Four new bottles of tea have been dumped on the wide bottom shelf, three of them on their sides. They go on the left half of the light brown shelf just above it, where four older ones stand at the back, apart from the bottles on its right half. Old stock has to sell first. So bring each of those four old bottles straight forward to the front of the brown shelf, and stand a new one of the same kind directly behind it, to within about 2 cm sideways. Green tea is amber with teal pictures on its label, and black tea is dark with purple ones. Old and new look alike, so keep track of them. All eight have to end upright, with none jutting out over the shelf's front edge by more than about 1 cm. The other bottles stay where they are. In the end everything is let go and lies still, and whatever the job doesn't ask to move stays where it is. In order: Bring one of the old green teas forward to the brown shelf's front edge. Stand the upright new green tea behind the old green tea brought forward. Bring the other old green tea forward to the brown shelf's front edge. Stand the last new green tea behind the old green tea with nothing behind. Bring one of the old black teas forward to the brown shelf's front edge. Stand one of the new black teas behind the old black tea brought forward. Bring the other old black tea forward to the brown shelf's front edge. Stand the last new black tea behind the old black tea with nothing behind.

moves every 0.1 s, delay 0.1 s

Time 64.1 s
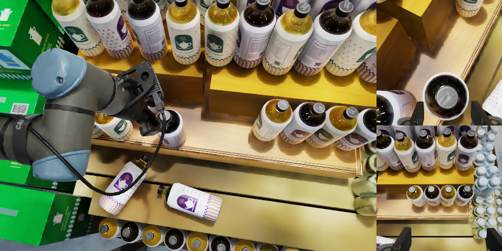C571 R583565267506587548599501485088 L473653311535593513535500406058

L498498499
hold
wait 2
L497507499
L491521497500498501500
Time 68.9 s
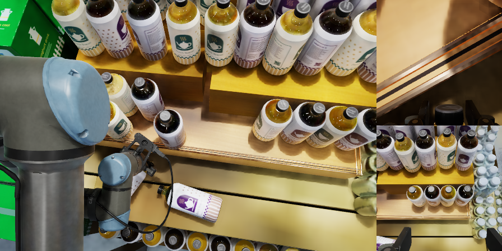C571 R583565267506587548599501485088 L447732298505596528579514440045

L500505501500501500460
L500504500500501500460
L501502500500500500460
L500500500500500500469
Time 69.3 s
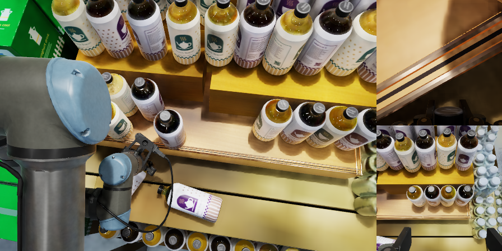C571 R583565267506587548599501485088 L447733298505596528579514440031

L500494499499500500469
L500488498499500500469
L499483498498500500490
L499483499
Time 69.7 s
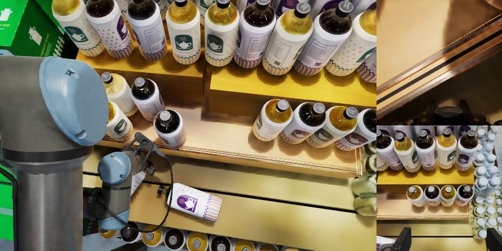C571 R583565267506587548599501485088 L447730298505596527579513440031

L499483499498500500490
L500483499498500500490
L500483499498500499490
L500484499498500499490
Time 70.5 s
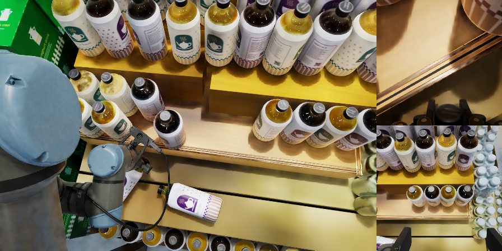C571 R583565267506587548599501485088 L447718297506597522579509439031

L500483499498499500490
L499483499498499500490
L499483498498500500490
L499485498
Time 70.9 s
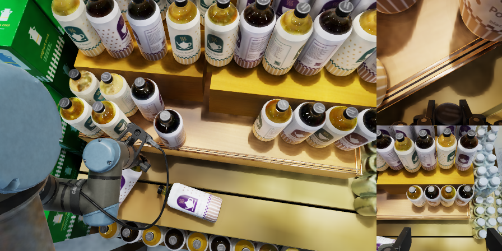C571 R583565267506587548599501485088 L446712296505598520579508439031

L500485499498500499490
L500485499
L500483499498500499490
L499483499498500500490
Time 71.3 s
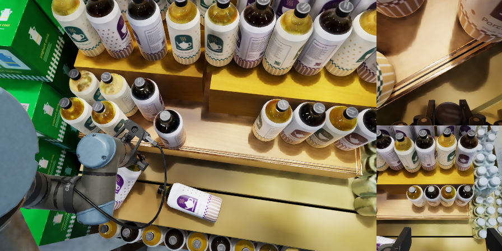C571 R583565267506587548599501485088 L446707296506598517579506439031

L499483499497500500490
L499483499
L499483500498500500490
L500485499
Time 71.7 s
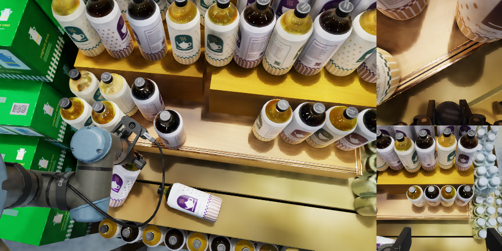C571 R583565267506587548599501485088 L446701295506599514579504439031

L500485499498500500490
L500484499
L499483499498500500490
L499483500498500499490
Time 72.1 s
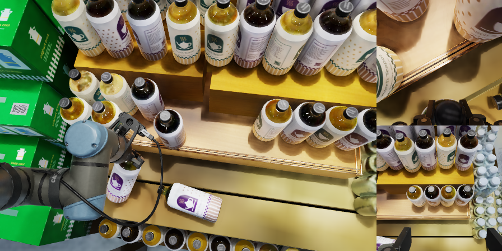C571 R583565267506587548599501485088 L446695295506599512579503439031

L499483499
L500483500498500499490
L500483499
L500485500498500500490
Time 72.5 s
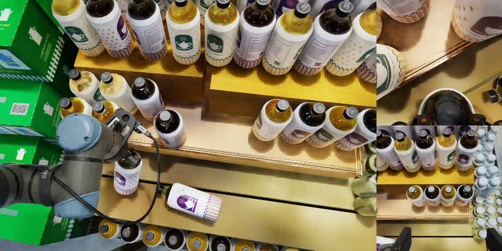C571 R583565267506587548599501485088 L445689294507599509579500439031

L498489498506500496490
L496494497512500491490
L497497496511500492490
L497497497510500492490
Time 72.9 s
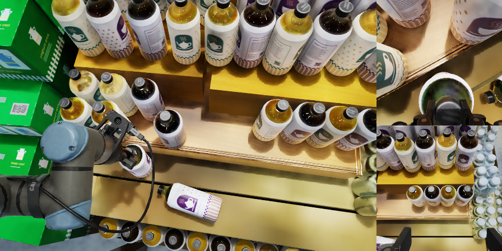C571 R583565267506587548599501485088 L444686293514597519579500439031

L498497496510500493490
L496497495512500491490
L499492498507500495490
L500487500503500498490
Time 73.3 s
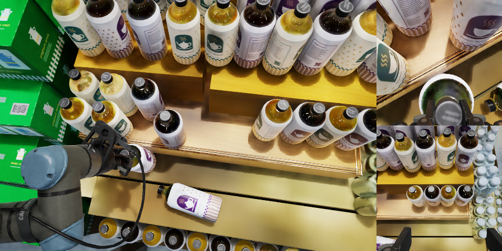C571 R583565267506587548599501485088 L443685291523593530579500439031

L501483501
L500484501
L500490501
L500495501
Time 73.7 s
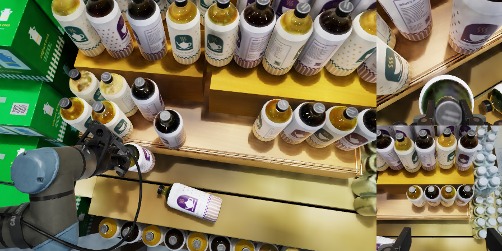C571 R583565267506587548599501485088 L443680291523593530579500439031

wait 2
L500498501
L499493501499498500490
L498487501499496500490
L498479500498495501490
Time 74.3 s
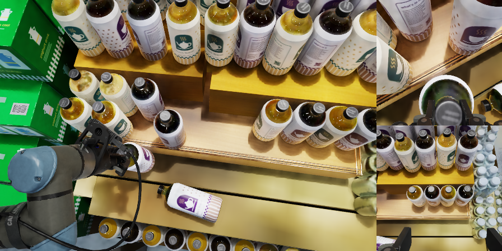C571 R583565267506587548599501485088 L443678291522593529581499441031

L498474497498494501490
L497467495498493501490
L496464491498491501490
L497460487497491501490
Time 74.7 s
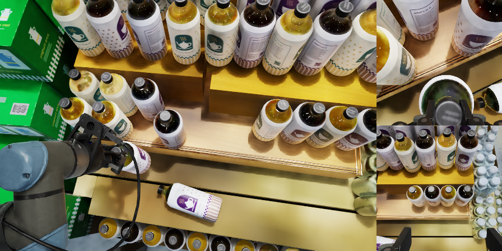C571 R583565267506587548599501485088 L442667289518594528585499448031

L497458482497490501490
L497457478497490501490
L497459474498490502490
L497461471498490502490
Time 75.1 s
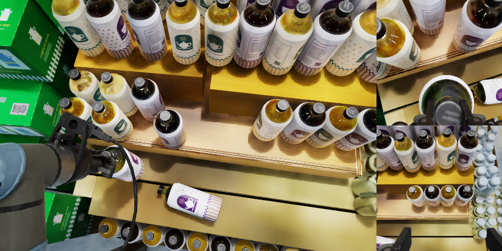C571 R583565267506587548599501485088 L441652281513596526591498460031

L497464469498491502490
L497468470499491501490
L497474471499493501490
L497479474499494501490
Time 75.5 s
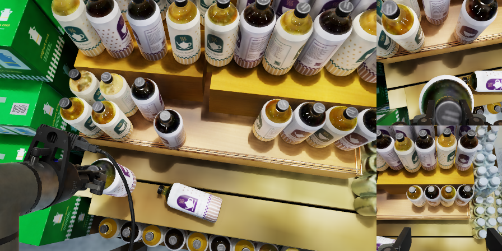C571 R583565267506587548599501485088 L439640270509596526595499470031

L498484480499496501490
L499490488500497501490
L500496495
hold
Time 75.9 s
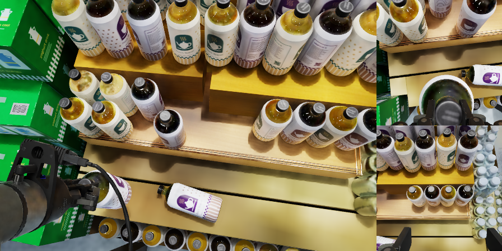C571 R583565267506587548599501485088 L439636264506597525597500474031

hold
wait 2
L501496504
L503487513
L506473526500499500490
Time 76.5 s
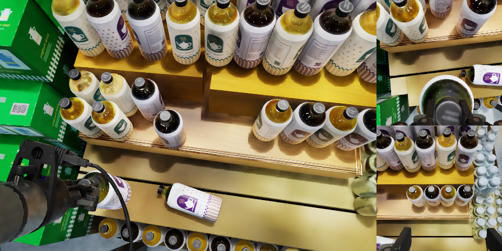C571 R583565267506587548599501485088 L439635266506597525597500474031

L510462540500498500490
L516455553499497500490
L523453564
L531455572499497500490
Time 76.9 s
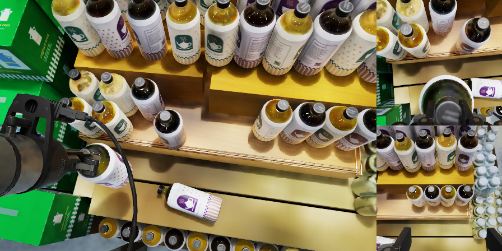C571 R583565267506587548599501485088 L445619284506597525597500477031

L538460577500497500490
L544467579500496500490
L549474577
L551483572500497500490
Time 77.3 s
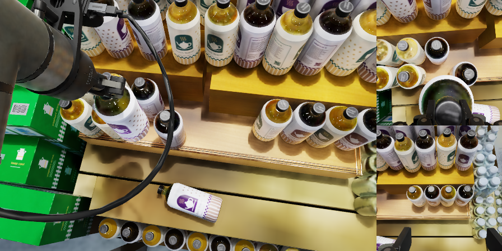C571 R583565267506587548599501485088 L461606312505597525598500481031

L551491563
L546497552500498500490
L537501537
L523501522500499500490
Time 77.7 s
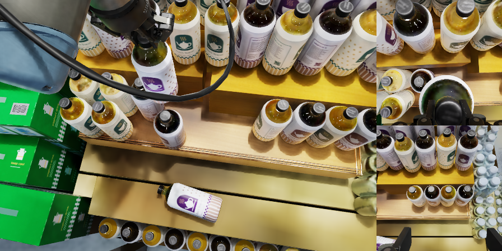C571 R583565267506587548599501485088 L478604332504597526599500483031

L510501509
L502500502
hold
hold
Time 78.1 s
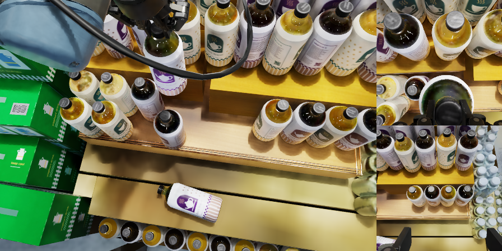C571 R583565267506587548599501485088 L481604335504597526599500483031

hold
L499506500
L499512500
L499517501
L500518501
L500518501499500500490
L500518500
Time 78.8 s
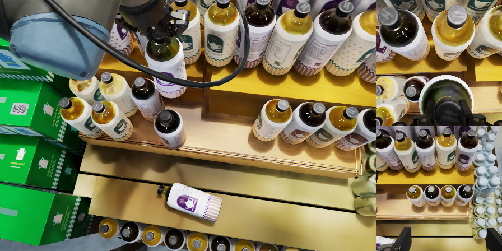C571 R583565267506587548599501485088 L480610335504597526599500483031

L500511500
L500511500
L500513500
L500518500
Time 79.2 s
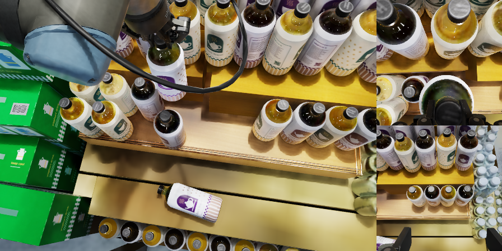C571 R583565267506587548599501485088 L481614335504597525599500483031

L499518500
L500517500
L500517500
L500517499
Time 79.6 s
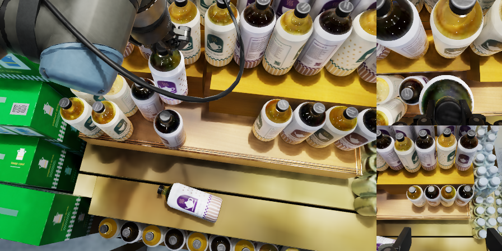C571 R583565267506587548599501485088 L480620335504597525599500483031

L500517499
L500517499
L500517500
L500517500
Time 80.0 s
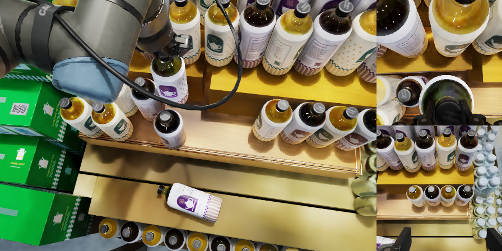C571 R583565267506587548599501485088 L480626335504597525599500483031

L500517500
L500518500
L500518499
L500518499
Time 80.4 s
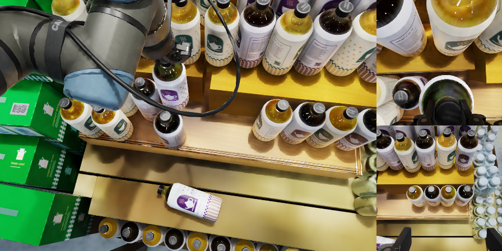C571 R583565267506587548599501485088 L480632335504597525599500483031

L500516499
L500517499
L500517500
L500518500
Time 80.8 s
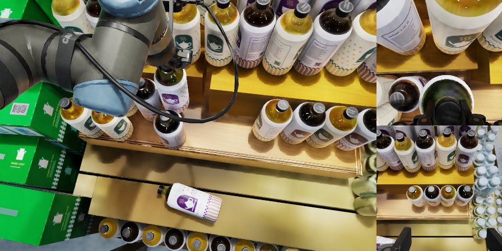C571 R583565267506587548599501485088 L480638335504597525599500483031

L500517500
L500517499
L500517499
L500518499
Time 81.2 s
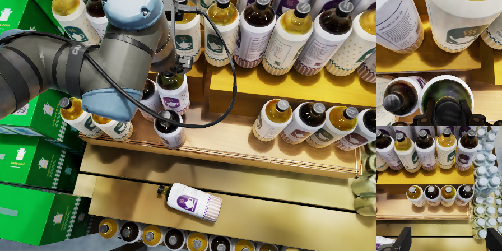C571 R583565267506587548599501485088 L480644335504597525599500483031

L500517499
L500517499
L500517499
L500518499
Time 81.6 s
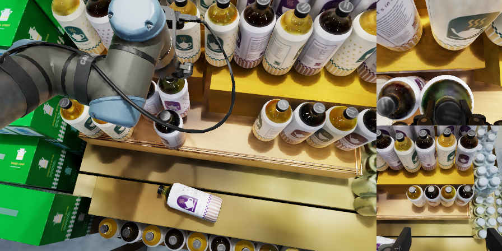C571 R583565267506587548599501485088 L480650335504597525599500483031

L500517499
L500517500
L500517500
L500518499
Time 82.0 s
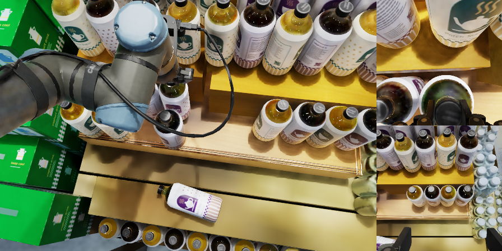C571 R583565267506587548599501485088 L480656335504597525599500483031

L500517499
L500513499
L500508499
L500505499
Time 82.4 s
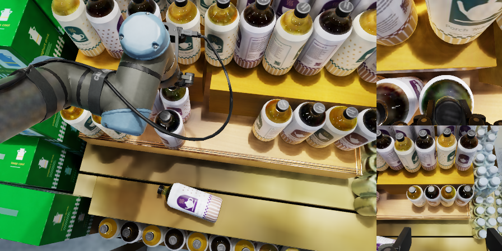C571 R583565267506587548599501485088 L480660335504597525599500483031

L500504499
L500502499500500500527
L500499499500500500527
L500493497500500500527
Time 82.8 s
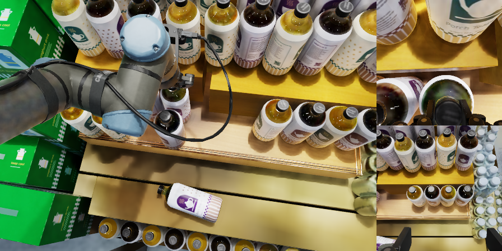C571 R583565267506587548599501485088 L480661335504597525599500483038

L499488496500500500520
L499484495500500500508
L499485494
L499485494
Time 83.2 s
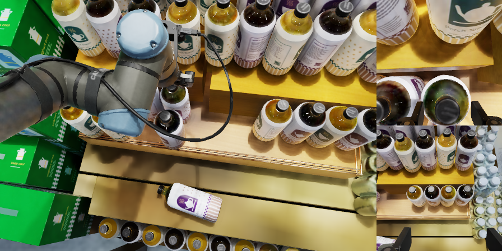C571 R583565267506587548599501485088 L480656334504597525599500483058

L499485494
L499485494
L500485495
L500491497
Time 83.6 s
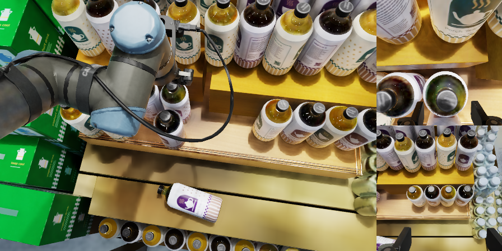C571 R583565267506587548599501485088 L480651332504597525599500483057

L500496498
hold
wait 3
L495502499500496500500
L483504501502488500500
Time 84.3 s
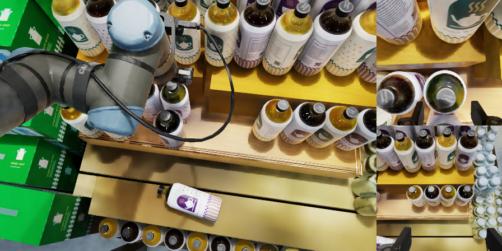C571 R583565267506587548599501485088 L480650332504597525599500484057

L468506504505477501500
L456507505507469502500
L453506503508467501500
L458505501508471500500
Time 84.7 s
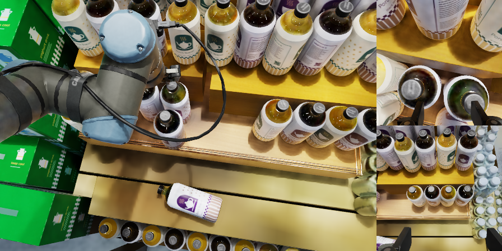C571 R583565267506587548599501485088 L466652333492594532598502518057

L471503500506480500500
L487501501503490500500
L496500501
hold
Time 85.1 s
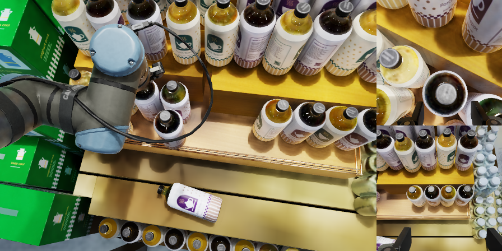C571 R583565267506587548599501485088 L459653333487593535593500536057

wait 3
L499506502
L499511504
L498516505
L498516505
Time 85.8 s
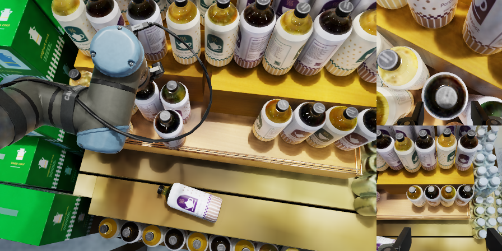C571 R583565267506587548599501485088 L459655335487593535593500536057

L498515505
L498513504
L498512504
L498510504
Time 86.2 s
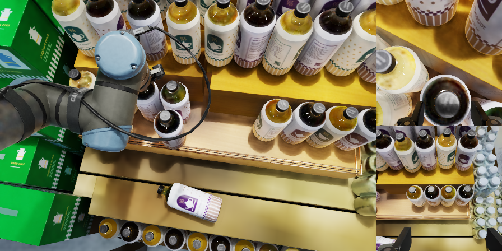C571 R583565267506587548599501485088 L458660336487593535593500536057

L499510503
L499507503
L500506503500500500488
L500506503500500500488
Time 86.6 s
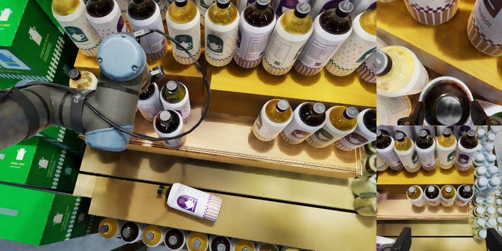C571 R583565267506587548599501485088 L457663337487593535593500536057

L500505502500500500460
L500504501500500500460
L499501501500500500460
L500501501500500500470
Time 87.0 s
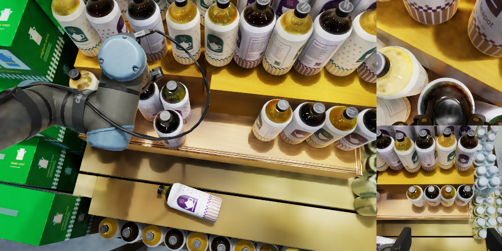C571 R583565267506587548599501485088 L457664338487593535593500536030

L499495499499500500470
L500489498499500500470
L499483497
L500486500
